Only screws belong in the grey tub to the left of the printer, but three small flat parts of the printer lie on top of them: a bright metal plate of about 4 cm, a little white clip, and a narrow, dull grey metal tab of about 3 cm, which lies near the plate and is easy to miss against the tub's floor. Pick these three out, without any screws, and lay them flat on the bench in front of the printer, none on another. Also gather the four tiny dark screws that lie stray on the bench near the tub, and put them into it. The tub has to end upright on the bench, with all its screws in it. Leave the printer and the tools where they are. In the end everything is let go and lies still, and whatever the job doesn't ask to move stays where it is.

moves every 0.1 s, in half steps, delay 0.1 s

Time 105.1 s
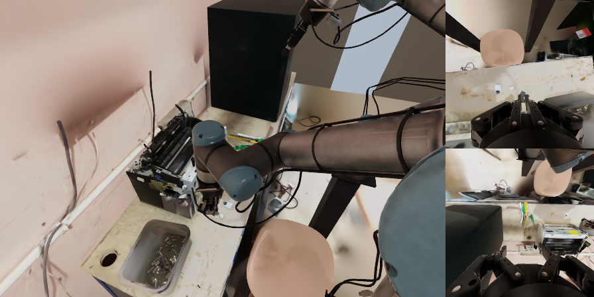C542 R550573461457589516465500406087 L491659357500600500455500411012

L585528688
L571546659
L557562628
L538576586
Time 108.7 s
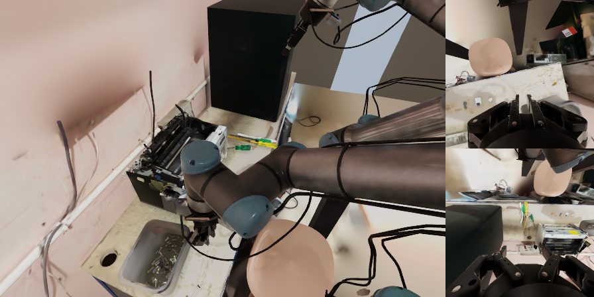C542 R550573461457589516465500406087 L484654321500600500445500417022

L462628367500510500500
L477626413500508500500
L486612445500506500500
L494578470
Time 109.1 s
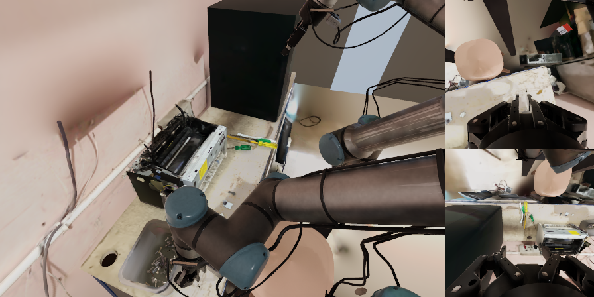C542 R550573461457589516465500406087 L480668306500600500442500419022

L498550484
L499528492
L501514496
L499508498
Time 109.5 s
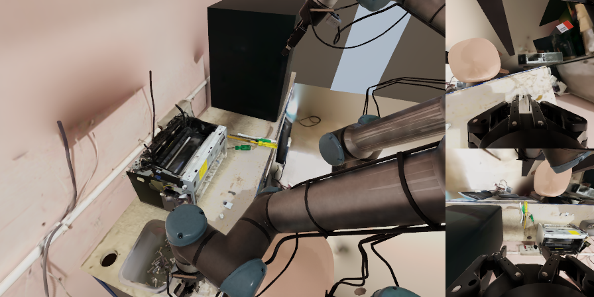C542 R550573461457589516465500406087 L480674304500600500441500419022

L499504498
hold
hold
hold
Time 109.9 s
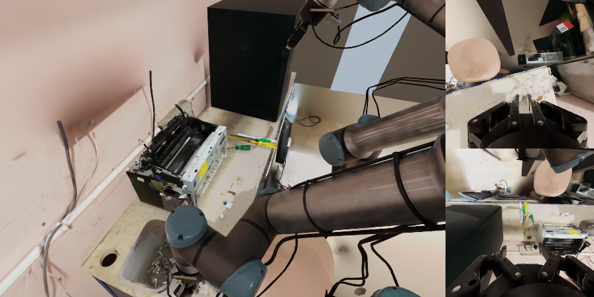C542 R550573461457589516465500406087 L479675304500600500441500419022

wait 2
L500504500
L500510500
L500512500500500500495
L500514500500500500495
L500510500500500500495
L500508500
L500504500
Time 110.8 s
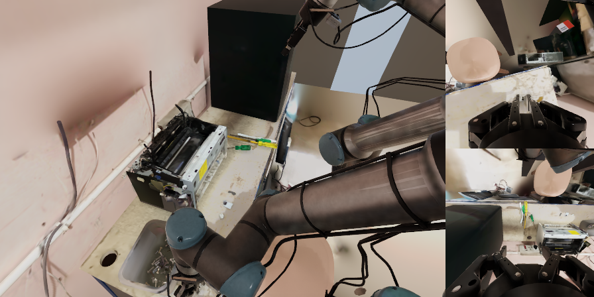C542 R550573461457589516465500406087 L479676304500600500441500419017

hold
hold
hold
L500502500
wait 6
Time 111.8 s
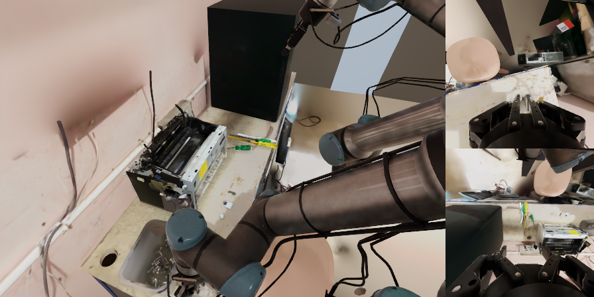C542 R550573461457589516465500406087 L479676304500600500441500419017

hold
L500500500500500500483
L500498500500500500483
L500498500500500500483
hold
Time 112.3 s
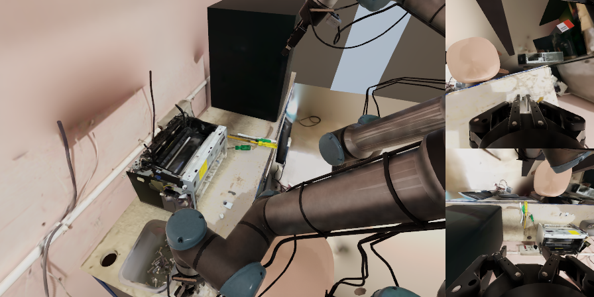C542 R550573461457589516465500406087 L479676304500600500441500419009

L500498500500500500491
hold
L500494500
L500490500
L498488501
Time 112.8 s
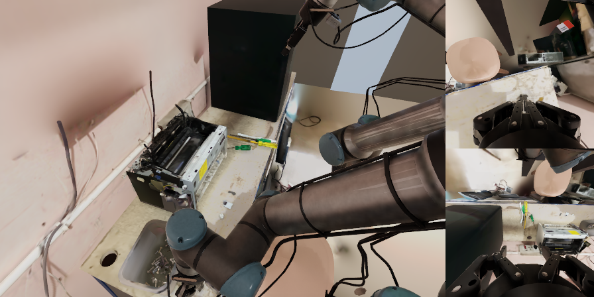C542 R550573461457589516465500406087 L480676304500600500441500419004

L498486501
L498490501
L498492501
L498496501
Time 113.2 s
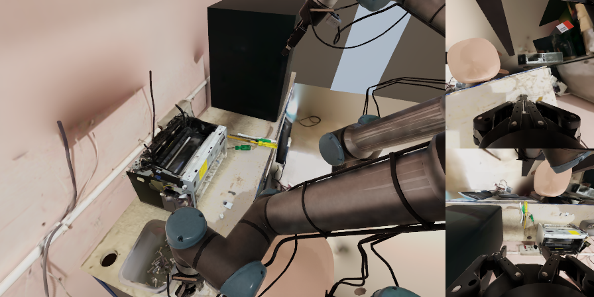C542 R550573461457589516465500406087 L480675304500600500441500419004

L498496501
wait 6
L500490500
L500480500
L498450501
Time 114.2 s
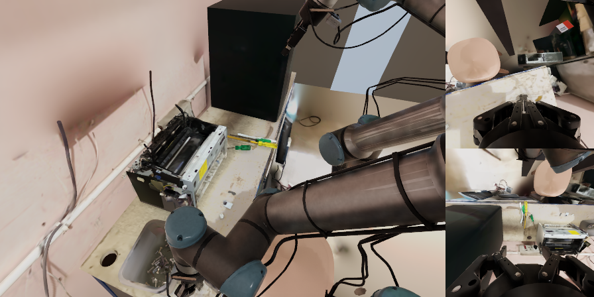C542 R550573461457589516465500406087 L479674304500600500441500419004

L496424501
L484390508
L471366513
L441372524
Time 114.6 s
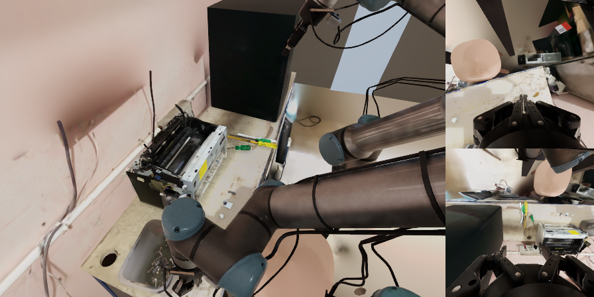C542 R550573461457589516465500406087 L478664305500600500441500419004

L417384535
L390428544
L372468553
L378528551
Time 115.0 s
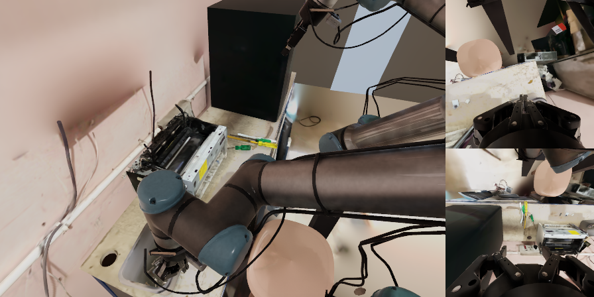C542 R550573461457589516465500406087 L468651309500600500441500419004

L389576547
L419608534
L444624522
L469610514
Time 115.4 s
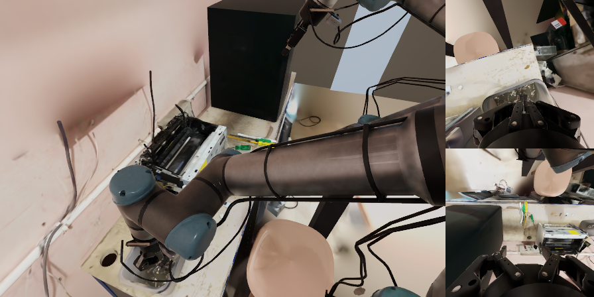C542 R550573461457589516465500406087 L455660314500600500441500419004

L483590506
L494562502
L498540501
L502524499499500498518
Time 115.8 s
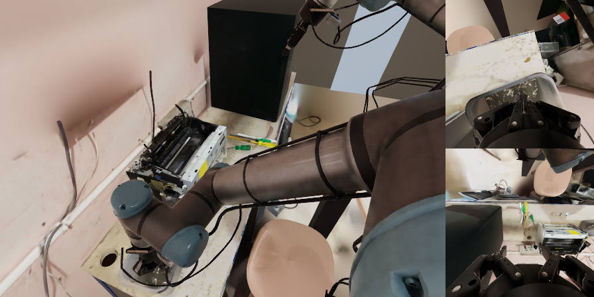C542 R550573461457589516465500406087 L453670315500600500441500419004

L502514499499500498518
L501508497499500498518
L501506497500500500518
L502504499500500500512
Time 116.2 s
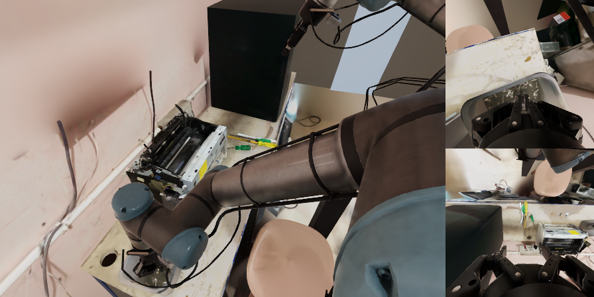C542 R550573461457589516465500406087 L453671315500600500441500419023

hold
hold
hold
hold
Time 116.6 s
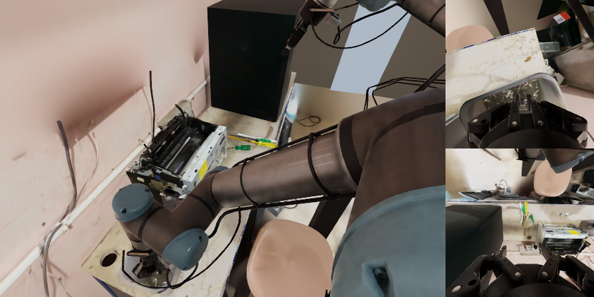C542 R550573461457589516465500406087 L453671315500600500441500419022

hold
L500486500
L500472500
L500434500
L498396501
L496368501
L498350501
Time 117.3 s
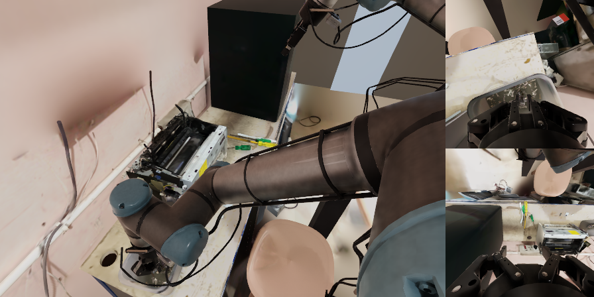C542 R550573461457589516465500406087 L453664315500600500441500419022

L498366501
L498388501
L500422500
L500452500
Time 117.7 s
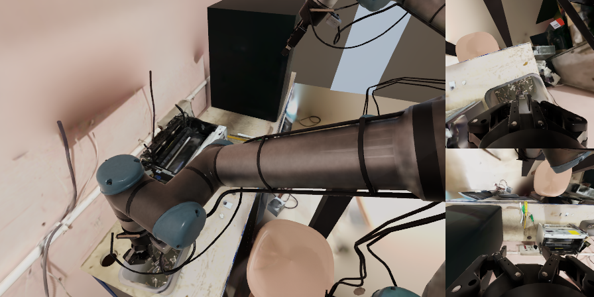C542 R550573461457589516465500406087 L453649315500600500441500419022

L498472501
L498484501
L498490501
L498492501
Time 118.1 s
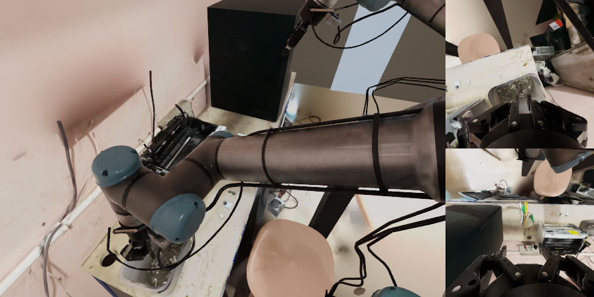C542 R550573461457589516465500406087 L453646315500600500441500419022

L498494501
hold
hold
hold
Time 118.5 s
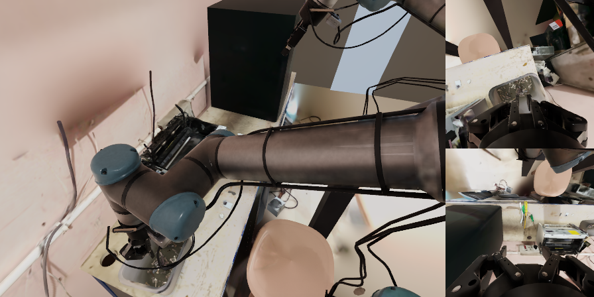C542 R550573461457589516465500406087 L453645315500600500441500419022

hold
hold
hold
hold
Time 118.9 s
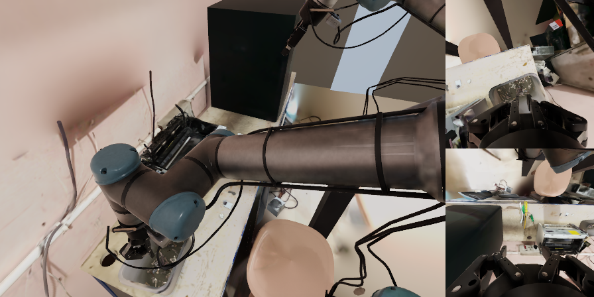C542 R550573461457589516465500406087 L453645315500600500441500419022

hold
hold
hold
hold
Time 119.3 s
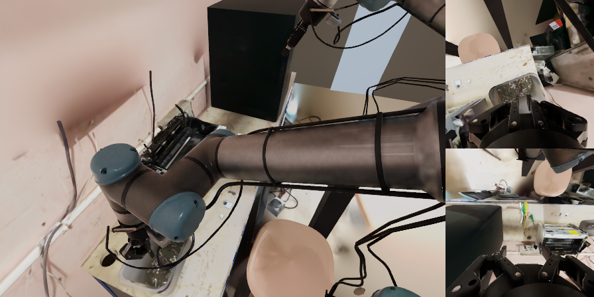C542 R550573461457589516465500406087 L453645315500600500441500419022

hold
hold
hold
hold
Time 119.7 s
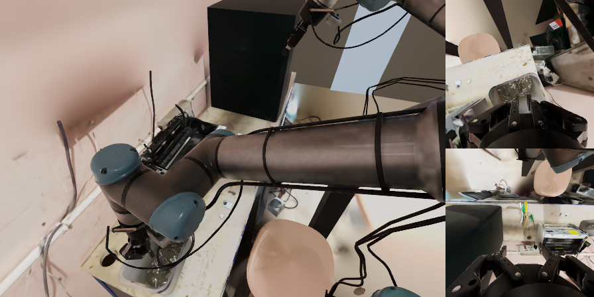C542 R550573461457589516465500406087 L453645315500600500441500419022

done
